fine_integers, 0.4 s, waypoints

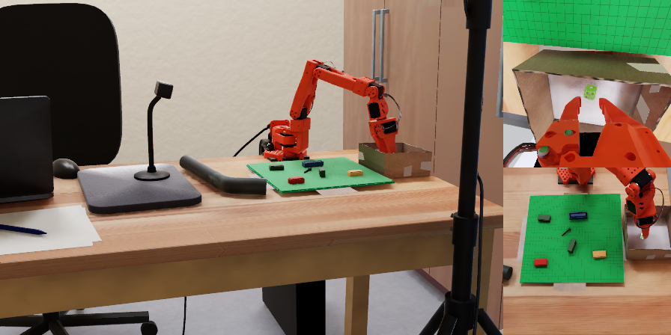R 188 183 24, 17 17 -97, -98 -6 -18, 20. Camera 1508 -502 352, -94 25 -24, 26 97 0
18786,18284,2378,-21283,19712,-160,2044

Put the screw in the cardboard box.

18820,18226,4909,-21386,19665,-146,1996
